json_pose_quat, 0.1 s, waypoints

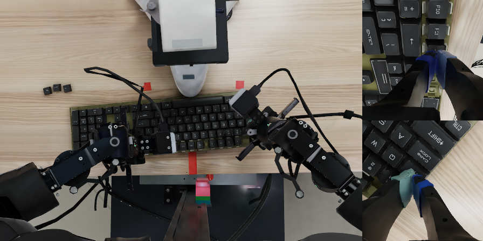R 197 -135 39, 21 18 -96, 70 -71 2, 0. L 140 127 42, -7 -4 -100, -99 -9 7, 0. Camera 147 -7 853, 7 4 -100, -1 -100 -4
{"right": {"position": [0.197, -0.135, 0.039], "rotation": [0.044, -0.915, -0.378, -0.134], "gripper": 0.000}, "left": {"position": [0.140, 0.127, 0.042], "rotation": [0.040, 0.737, -0.674, -0.010], "gripper": 0.000}}

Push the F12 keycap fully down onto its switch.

{"right": {"position": [0.191, -0.137, 0.035], "rotation": [0.043, -0.916, -0.378, -0.125]}, "left": {"position": [0.132, 0.127, 0.037], "rotation": [0.042, 0.737, -0.674, -0.016]}}
